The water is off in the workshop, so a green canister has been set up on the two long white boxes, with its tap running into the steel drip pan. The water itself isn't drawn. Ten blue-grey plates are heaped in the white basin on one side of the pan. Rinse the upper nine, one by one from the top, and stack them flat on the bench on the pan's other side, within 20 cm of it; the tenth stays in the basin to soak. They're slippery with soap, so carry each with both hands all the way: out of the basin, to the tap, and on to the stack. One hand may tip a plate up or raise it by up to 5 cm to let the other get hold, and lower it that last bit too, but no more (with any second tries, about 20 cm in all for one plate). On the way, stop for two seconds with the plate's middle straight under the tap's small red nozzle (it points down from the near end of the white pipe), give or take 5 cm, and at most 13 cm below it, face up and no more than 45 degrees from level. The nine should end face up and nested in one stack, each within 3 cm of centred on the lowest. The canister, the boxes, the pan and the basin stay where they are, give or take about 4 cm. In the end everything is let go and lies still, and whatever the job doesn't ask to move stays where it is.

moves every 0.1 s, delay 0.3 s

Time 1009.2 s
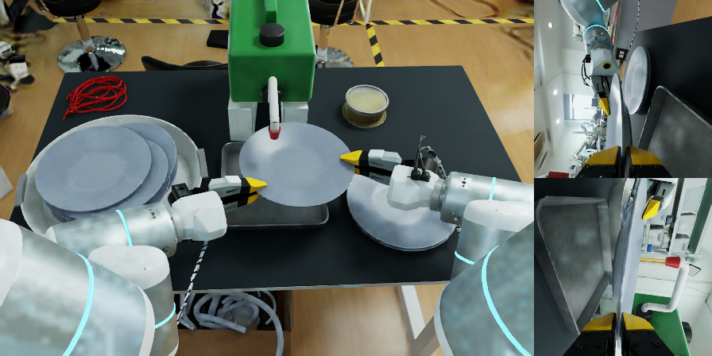C550 R541683413411522541477403503003e654620282 L500680392586522545484597482005e366646283

R514502499 L514506498
R515502499500499499498 L515506498
R515502499 L515506498500500502496
R510501499 L510505498
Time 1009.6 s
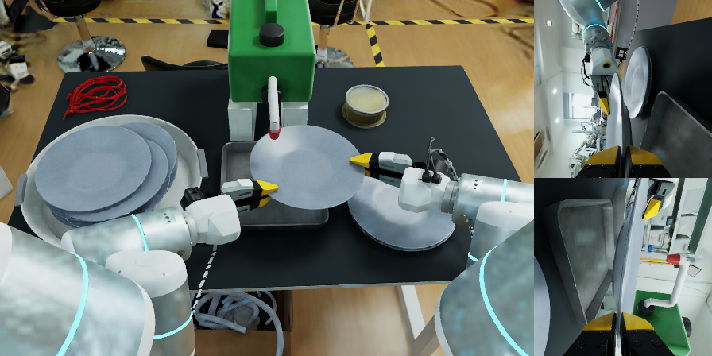C550 R547684413411522540477403503003e654617280 L505682392586523546484597482005e369651288

R510502499 L510504498
R511502499 L511505499
R514502499 L514506498500499501496
R515502499500499499498 L515506498
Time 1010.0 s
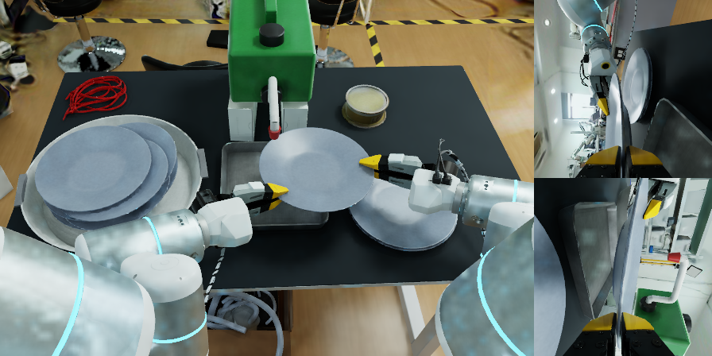C550 R551685412411523539476403502003e655614278 L510683391585524546483597482004e372656294

R515502499e501488499 L516506498
R515503499 L515506498
R514504498 L514507498500499501496
R515504498499499499498 L515507498
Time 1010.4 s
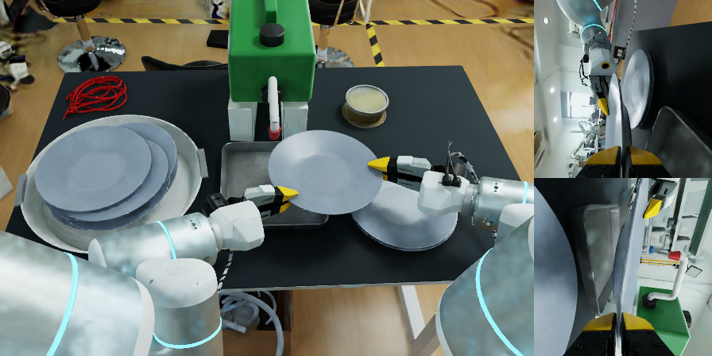C550 R556686412411523539476403502003e655611277 L516684390585524547483597481004e376661298

R510502499 L510505499e508506514
R510502499 L509505499e507504515
R511503499 L510508499501500503496
R514504498 L513508499
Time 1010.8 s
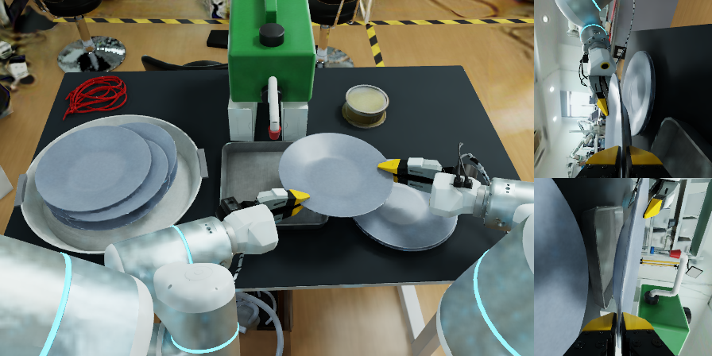C550 R562687411411524538475403502003e655608276 L522685389585524548484597480004e381666303

R515504498499500499498 L515507498
R515504498 L515507498500500501496
R515503498499499499498 L514507498
R515504498 L514506499499499501496
